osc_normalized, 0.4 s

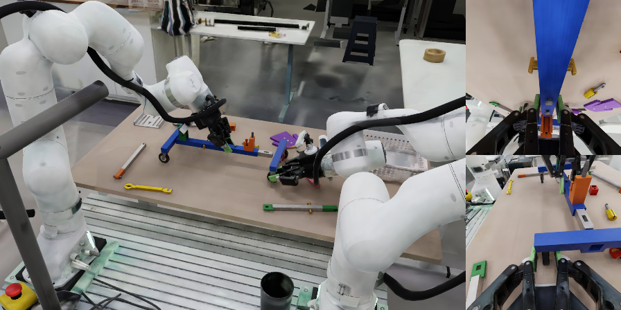R 343 -144 33, 2 90 -43, 100 -2 0, 30. L 418 32 62, 0 -50 -86, 100 0 0, 25. Camera -731 -326 829, 80 24 -55, 29 -96 0

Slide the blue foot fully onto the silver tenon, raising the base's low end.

[0.003, 0.060, -0.005, 0.000, 0.000, 0.000, 0.99, 0.000, 0.001, -0.002, 0.000, 0.000, 0.000, 1.00]
